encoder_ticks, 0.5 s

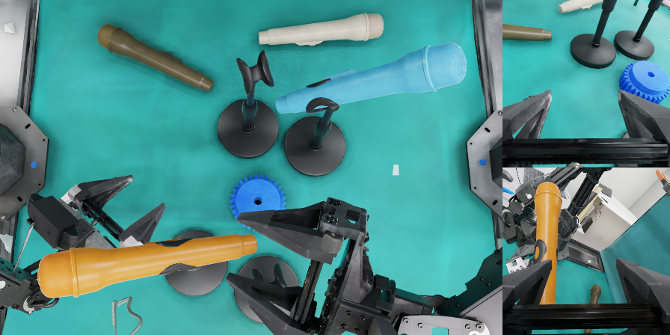R joints 36 3 11 -94 53 65, -157 14 361, 29 95 -8, 76 -18 63, 69. L joints -53 11 49 72 78 -162, -67 180 110, 69 -64 -33, -61 -77 21, 70. Camera -161 5 798, 20 1 -98, 1 -100 -1
2458,2080,2174,975,2656,2792,69,1447,2168,2604,2863,2935,207,70

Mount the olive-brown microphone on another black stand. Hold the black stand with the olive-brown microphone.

2555,2182,2089,1035,2860,2900,70,1614,2154,2539,2746,2911,223,70
